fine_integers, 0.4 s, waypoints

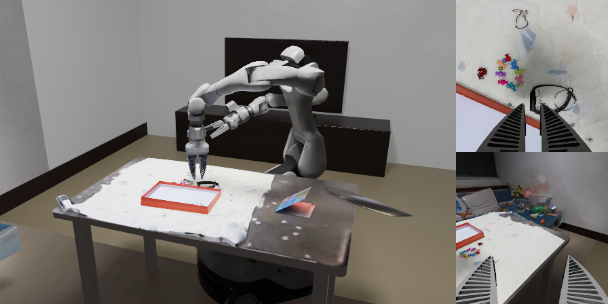R 354 -244 157, 93 4 -37, 3 -100 -1, 119. L 506 85 63, 0 1 -100, -99 16 0, 26. Camera 955 1754 808, -32 -88 -34, -94 34 0
35413,-24438,15669,-25771,-315,-17443,11921,50604,8490,6325,-20267,23910,95,2606

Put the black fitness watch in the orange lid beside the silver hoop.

35413,-24438,15669,-25771,-315,-17443,11919,50427,8416,2217,-20468,23853,-12,2800
